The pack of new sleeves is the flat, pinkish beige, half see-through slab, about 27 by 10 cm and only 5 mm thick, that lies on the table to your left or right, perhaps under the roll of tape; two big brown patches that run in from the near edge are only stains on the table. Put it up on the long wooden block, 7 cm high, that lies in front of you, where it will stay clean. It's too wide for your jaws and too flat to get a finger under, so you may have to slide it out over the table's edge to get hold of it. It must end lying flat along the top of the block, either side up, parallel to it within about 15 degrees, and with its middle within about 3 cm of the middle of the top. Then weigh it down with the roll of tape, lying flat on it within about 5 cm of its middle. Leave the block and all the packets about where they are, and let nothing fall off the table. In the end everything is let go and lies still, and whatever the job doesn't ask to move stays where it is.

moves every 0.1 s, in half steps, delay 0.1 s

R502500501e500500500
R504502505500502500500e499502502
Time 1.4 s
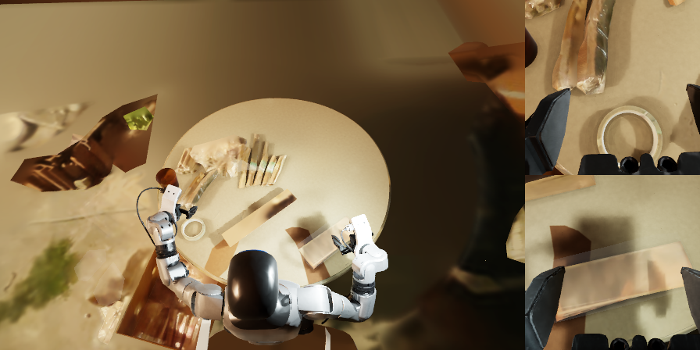C556 R561746353469560574593504535084e564743293 L420753386530562572594495465084e422739316

R508504509502506501500e498504503
R512506516503510502500e494506506
R516508521503514502500e493508508
R517510526505516503500e493508512
R523514529505518503500e490510513
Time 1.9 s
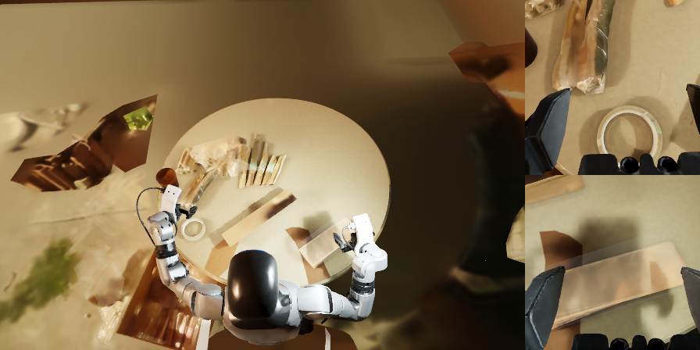C556 R564748356474559577596504529084e563744294 L420753386530562572594495465084e422739316

R523518532504520505500e489512515
R527520534503522502500e488510516
R526524535502524504500e487512518
R526526535501526503500e486512520
R526530535500528504500e484512523
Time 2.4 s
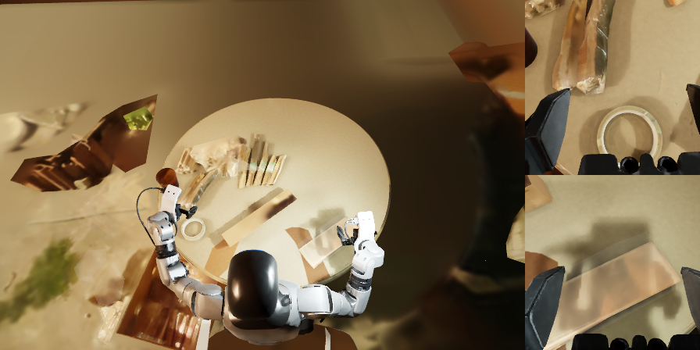C556 R570753362487557581599507511084e560747297 L420753386530562572594495465084e422739316

R524534534498528503500e483512522
R522538533497530505500e480512523
R516540532495528504500e480512523
R513542530494528503500e479510525
R509544528492528502500e479510525
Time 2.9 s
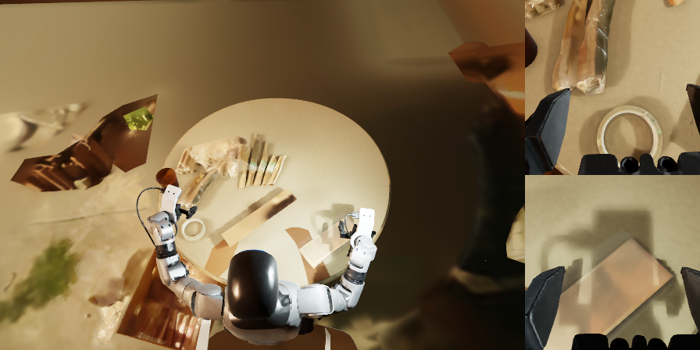C556 R575762369504560580599511487084e556750302 L420753386530562572594495465084e422739316

R504544525490526501500e476508526
R499544522488524500500e476508526
R494542519487524499500e476506526
R487542518487522499500e476504526
R484538516485520498500e476504526
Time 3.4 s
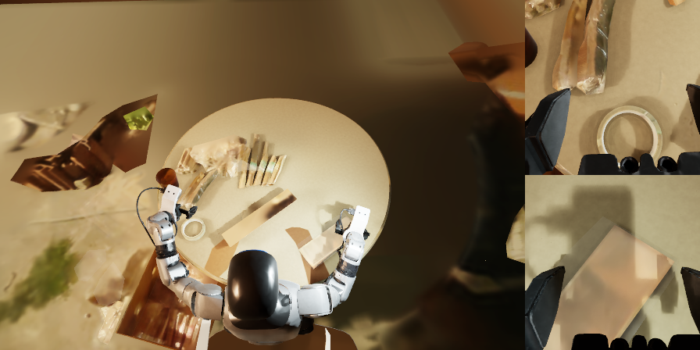C556 R576774372519569570594509466084e551752307 L420753386530562572594495465084e422739316

R480536514485518498500e476502526
R478532511483516497500e477500524
R474528509483514497500e478500522
R473524508484512496500e478500522
R473520508487510495500e479500520
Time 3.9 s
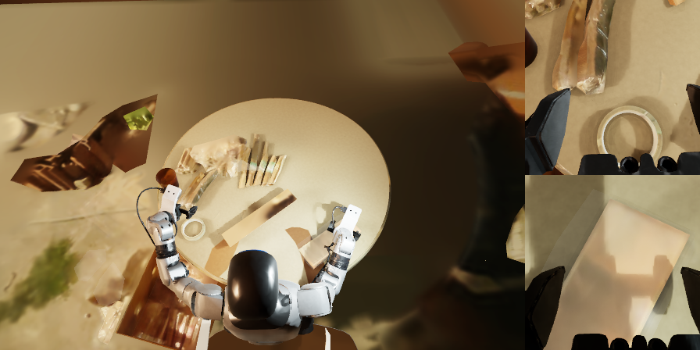C556 R572783372530578555587501451084e546752312 L420753386530562572594495465084e422739316

R474514506487508495500e480498519
R474510506489506496500e483498518
R475506507489504496500e484496516
R477504508491502495500e485496514
R479500509493500496500e488498514
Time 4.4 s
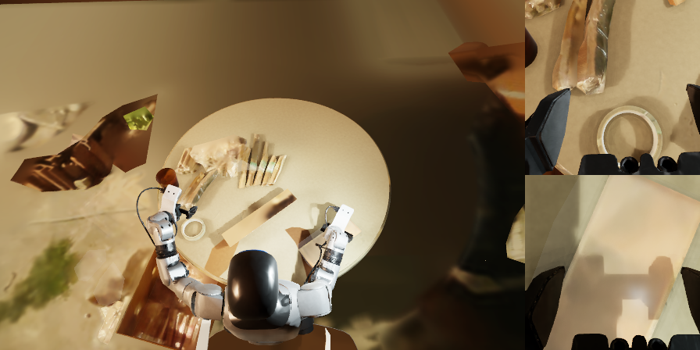C556 R568788371536583543583492445084e542753315 L420753386530562572594495465084e422739316

R482498508496500495500e491498508
R485494510e493498508
R488490514e495498504
R491488516505496498500
R491488516505496498500
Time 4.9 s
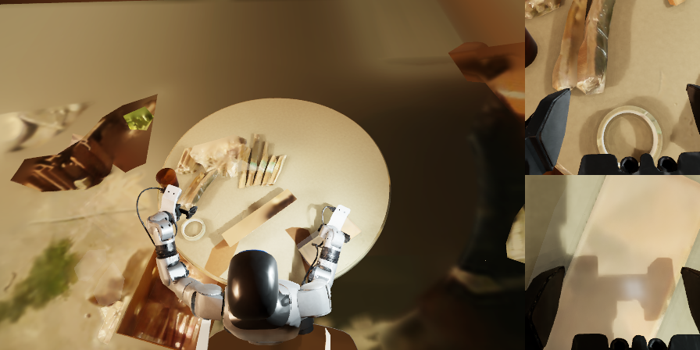C556 R567789370538584538582488444084e540753316 L420753386530562572594495465084e422739316

R492488514505496498500
R492488514
R493488512
R497492510
R498496503
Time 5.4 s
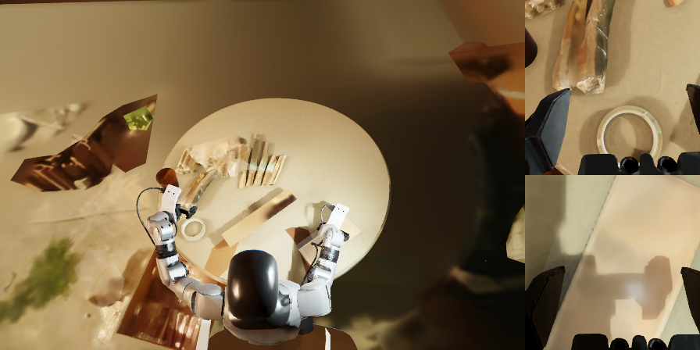C556 R566788371538583540583488445084e540752316 L420753386530562572594495465084e422739316

R499498502
hold
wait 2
R500506500
R500510500
R500514500
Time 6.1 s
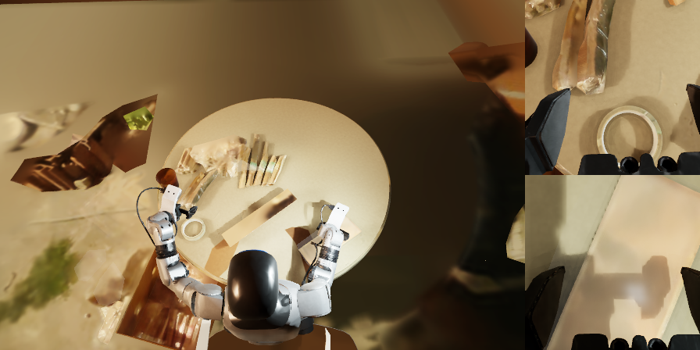C556 R566788372538583541583489445084e540752316 L420753386530562572594495465084e422739316

R504518498
R505520496
R507520495
R506520494
R506520494
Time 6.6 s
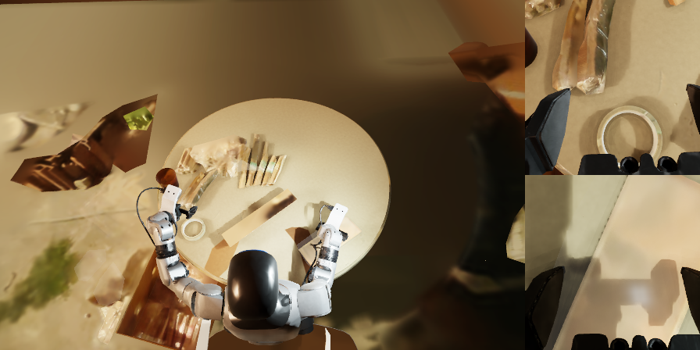C556 R565791373537583542583490446084e540752316 L420753386530562572594495465084e422739316

R506520494
R505522491494502499500
R505528487491502500500
R500500500500500500500
R500500500
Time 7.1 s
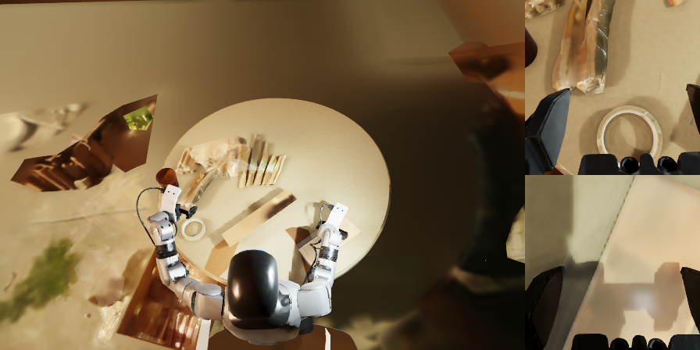C556 R566791375538581544583491444084e541752316 L420753386530562572594495465084e422739316

R498504496
R502504497
R502504497
R509520480494502499500
R513536464489504499500
R523532439489506499500
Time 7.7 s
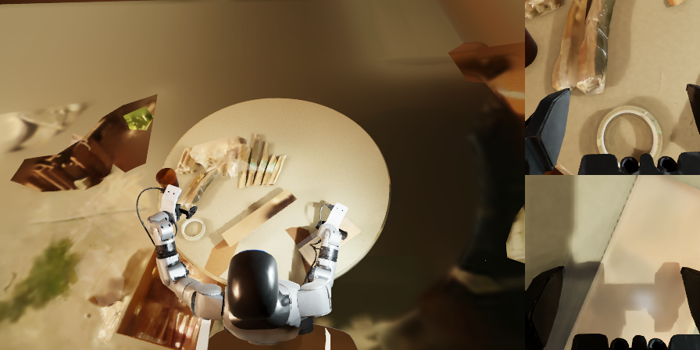C556 R566791375538581545583492445084e541753315 L420753386530562572594495465084e422739316

R532530415486508497500
R523526423485506498500
R517526425484504500500
R516528424483506502500
R517524425486506501500
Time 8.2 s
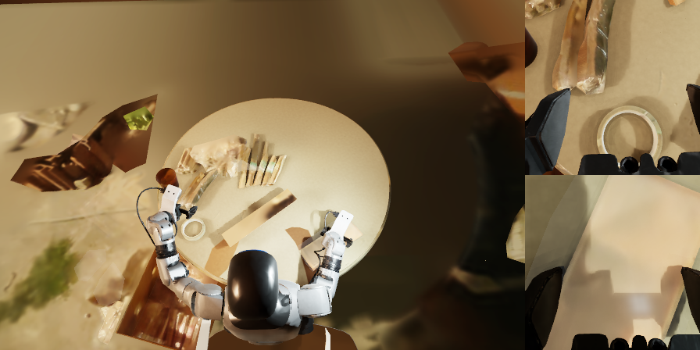C556 R570791367540579546581493442085e542756308 L420753386530562572594495465084e422739316

R514528434484506500500
R513526441484504500500
R512526442484506500500
R512524442484506500500
R511524444484506500500
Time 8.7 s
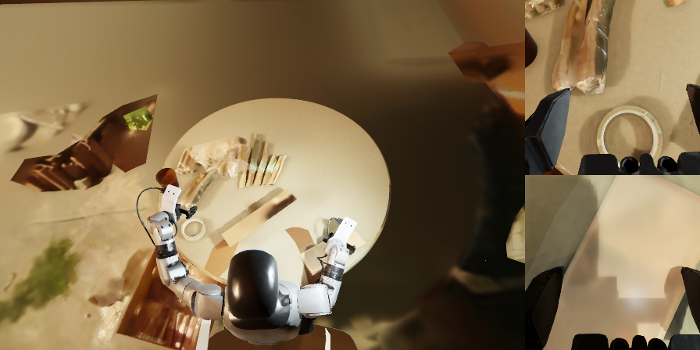C556 R571791361541579546580493441085e542757303 L420753386530562572594495465084e422739316

R512526447484504500500
R510526450486504501500
R510526450484504500500
R511526449484506500500
R510526453484504500500
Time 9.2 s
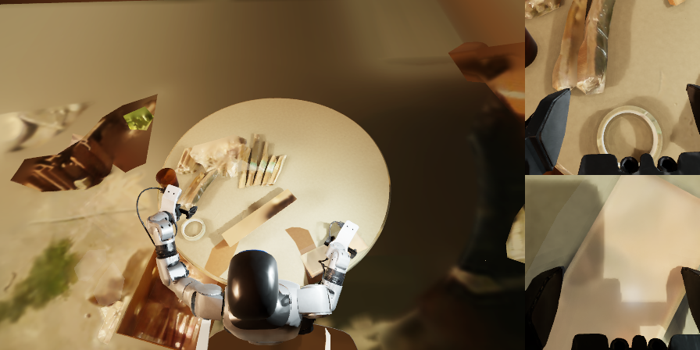C556 R572791358541579546580494440085e542758300 L420753386530562572594495465084e422739316

R508526457484504500500
R507526460484504500500
R508526461484504500500
R508526461484504500500e507500483
R507526463484504500500
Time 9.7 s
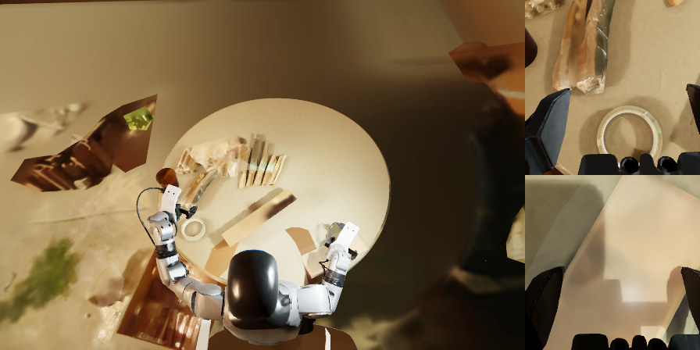C556 R572791357541579546580494440085e542758299 L420753386530562572594495465084e422739316

R507526463484504500500
R506522469485504498500
R506522469487502499500
R506522469487502499500
R510522446485504498500
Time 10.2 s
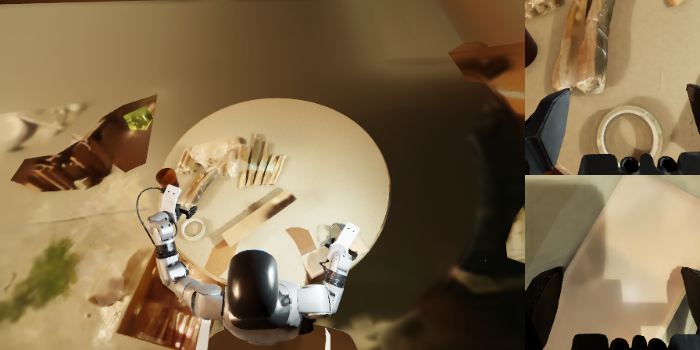C556 R572791356541579545579494439085e543758297 L420753386530562572594495465084e422739316

R515522421485504498500
R516520403483504497500
R514520398483504497500
R510520414483504497500
R506522428484502500500
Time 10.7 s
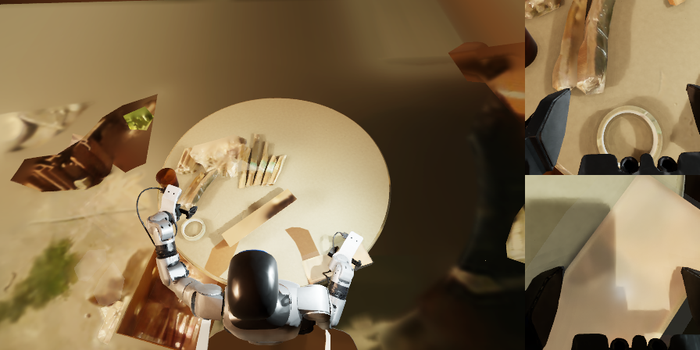C556 R575791346543578545579492439085e543758289 L420753386530562572594495465084e422739316

R504522445483502502500
R503524451483504502500
R502512469483504502500
R501500482483504502500e509498512
R501482487489492496500e521492500
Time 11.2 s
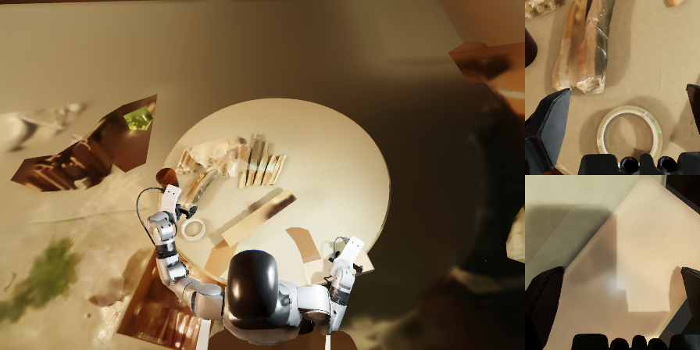C556 R575790342544579543578490438085e543758286 L420753386530562572594495465084e422739316

R500466491497482489500
R497456498506474485500
R495450509510470483500
R494464503507464483500
R492476498506458485500e550450441
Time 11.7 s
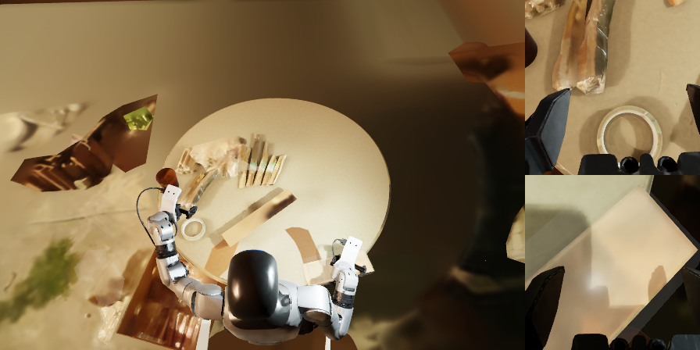C556 R575784339545577546585479452085e548754281 L420753386530562572594495465084e422739316

R491484492503456486500e548440435
R490482497506456485500
R489484496506456485500
R493482496507456483500
R494484494505456482500
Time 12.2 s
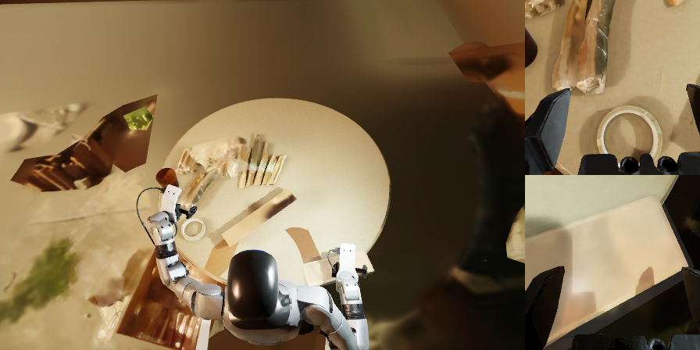C556 R574782335534573559594468485085e557741268 L420753386530562572594495465084e422739316

R494482494505456482500
R495482493509456480500
R497484489512456479500
R499486490516458477488
R497486489518458476488
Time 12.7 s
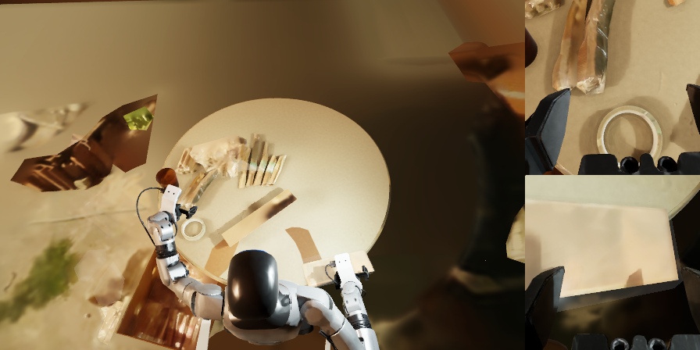C556 R572781332524568570590458510082e559731260 L420753386530562572594495465084e422739316

R496488486521458475486
R495492481519458474492
R491494479518458476489
R491496474517458475492
R492496473516458477488
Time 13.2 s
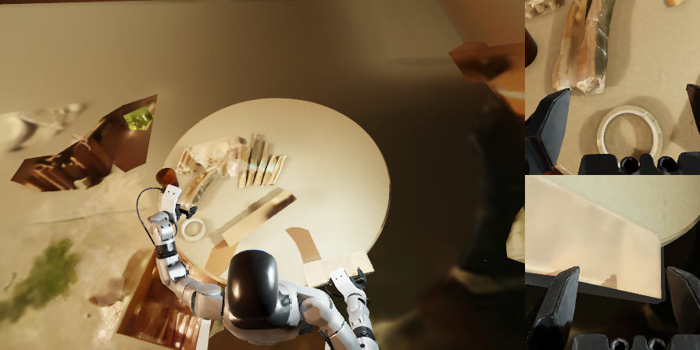C556 R571780328509553585573439530059e557727256 L420753386530562572594495465084e422739316

R494498469516458477492
R494498469513462477489
R494498474512466479492
R495498476510472483500
R501498482506484490500
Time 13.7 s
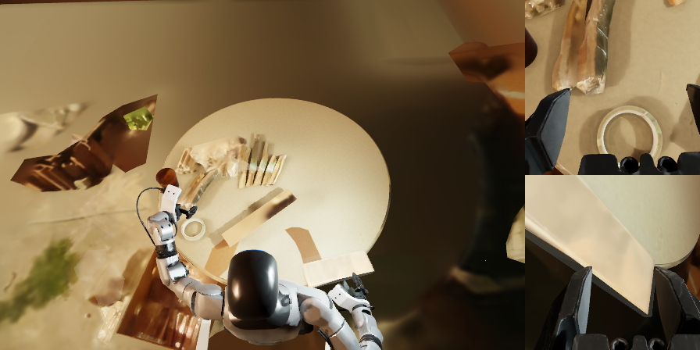C556 R569780325494543590555426539044e557728257 L420753386530562572594495465084e422739316

R503498483503486490493
R504498484504484489493
R504498481508480486500
R505498480507482488500
R507498483502490492500
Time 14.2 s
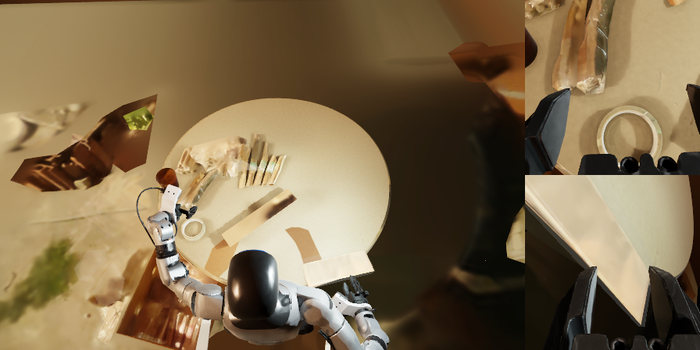C556 R567780322485539591543420541037e558729259 L420753386530562572594495465084e422739316

R507498488498496495500
R508496493
R510496494
R510496494
R510498494
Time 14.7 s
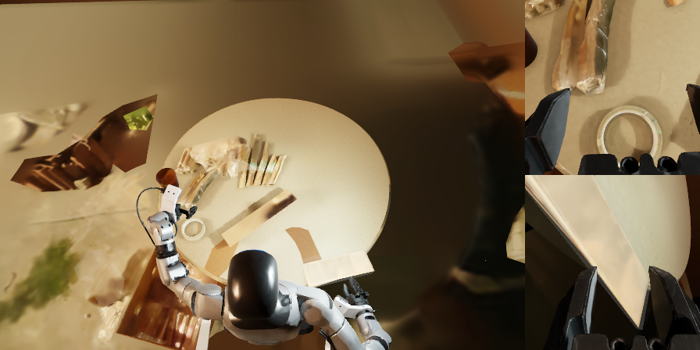C556 R567780322482538591540419542037e559730259 L420753386530562572594495465084e422739316

R507498495
R505500496
R502500497
hold
hold
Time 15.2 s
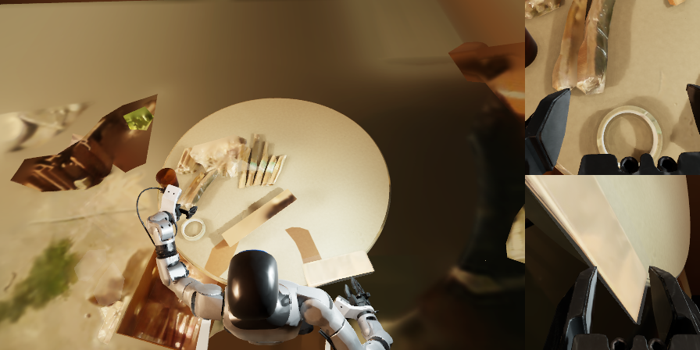C556 R568779321483539591539418542037e559730259 L420753386530562572594495465084e422739316

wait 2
R501510498510498490500
R502522497521496480500
R500532496526492471500
R499536490525492468500
R499536490525492468500
R497538489525492468500
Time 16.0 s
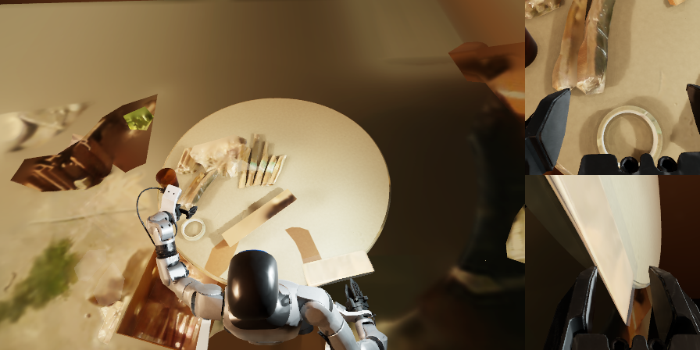C556 R569784321486523596522406526037e556738263 L420753386530562572594495465084e422739316

R496538491523490467500
R494538490523490467500
R492532498517492473500
R491528504511494481500
R491518516506494490495
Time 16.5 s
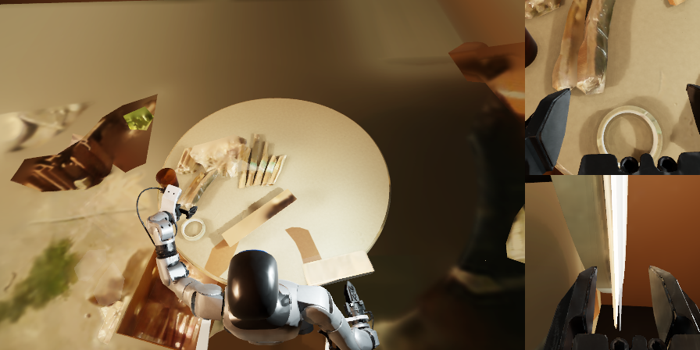C556 R568789322485509599502400509037e555746271 L420753386530562572594495465084e422739316

R492512523500496496495
R492508523
R492504523
R493500524
R493498524
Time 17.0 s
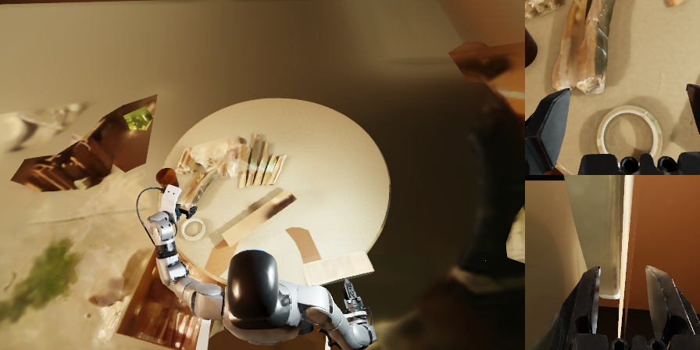C556 R568791325485510598499400510033e555748275 L420753386530562572594495465084e422739316

R494498522
R494498522
R495498518
R494498515
R494498515
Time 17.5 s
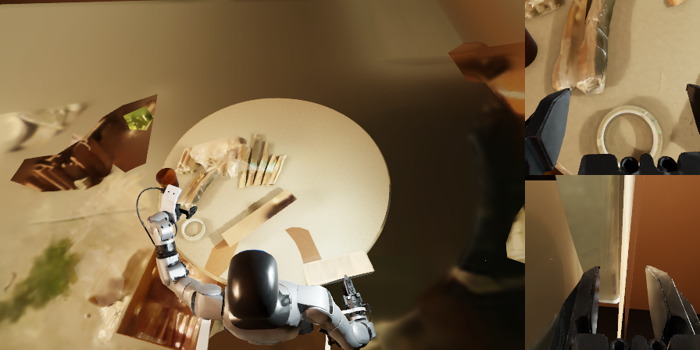C556 R568791328485510598499400510033e555748276 L420753386530562572594495465084e422739316

R493498512504498500492
R494498510504498500492
R494498506502498501495
R493500505
R493500505
